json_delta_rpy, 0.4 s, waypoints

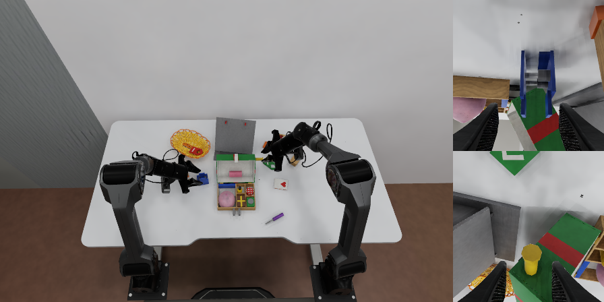R 408 -105 115, 15 50 -85, -98 0 -17, 31. L 344 157 60, 13 -70 -70, 98 20 -1, 50. Camera -156 42 1027, 54 0 -84, 1 -100 0

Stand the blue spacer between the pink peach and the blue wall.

{"right": {"position": {"x": 0.0, "y": 0.1, "z": 0.0}}, "left": {"position": {"x": 7.3, "y": -2.6, "z": -5.1}, "rotation": {"roll": 1.0, "pitch": -1.0, "yaw": -0.1}, "grip": 0.51}}
